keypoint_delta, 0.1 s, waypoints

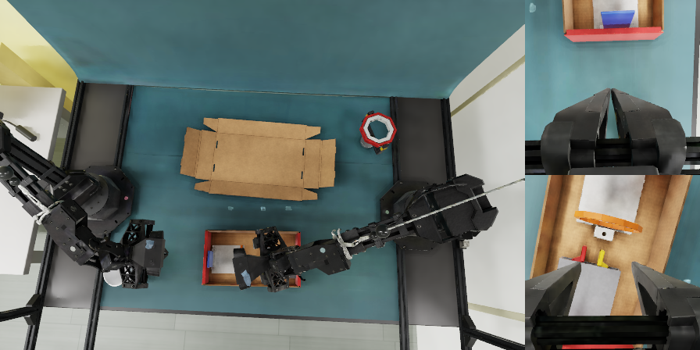R -4 928 4, -40 92 2, -21 -11 97, 49. L -243 864 14, 46 89 -1, -3 1 -100, 0. Camera 1026, 0 97 24, 100 0 0

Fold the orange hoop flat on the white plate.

R500491497527511511465484484 L502500500500500500500500500
